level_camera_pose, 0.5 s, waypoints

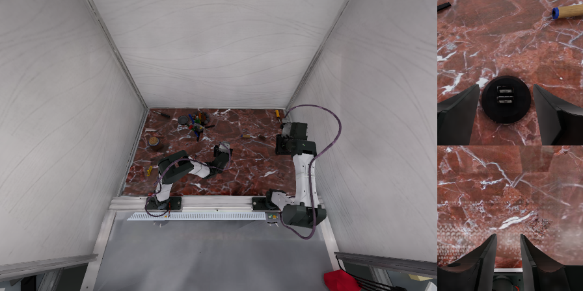R 334 735 411, 0 82 57, 100 -1 0, 25. L 50 888 498, 24 22 94, 97 2 -25, 56. Camera 964, 1 86 51, 100 -1 0
R583684353500582557600499500025 L512722374524522594597502475056

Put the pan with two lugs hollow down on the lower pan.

R583684353500582557600499500026 L513729378524524594597500475056
